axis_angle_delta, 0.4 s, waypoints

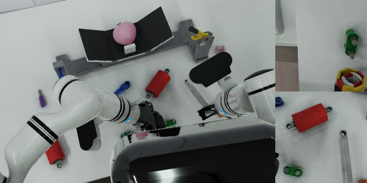R 252 -177 77, 26 3 -96, 30 -95 5, 14. L 251 -39 67, -3 -51 -86, 100 4 -6, 42. Camera 16 71 922, 36 -9 -93, -24 -97 0

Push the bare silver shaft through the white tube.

right position: -1.0 -0.1 0.1; rotation: 0.02 0.03 1.00 16.9; gripper: 0.0
left position: 0.2 0.2 0.0; rotation: 0.34 -0.90 -0.28 0.4; gripper: 0.0
